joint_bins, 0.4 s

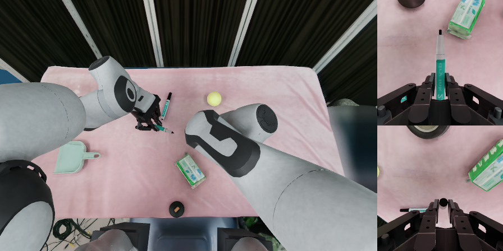R joints 9 -7 15 -154 57 159 36, 422 -57 167, 19 39 -90, -94 33 -6, 15. L joints 2 11 -9 -134 -30 131 87, 459 124 126, -19 -39 -90, -90 44 0, 15. Camera 163 -14 881, 37 1 -93, 5 -100 1

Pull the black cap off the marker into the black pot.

107 134 126 133 61 116 143 0 124 114 125 107 139 143 136 0
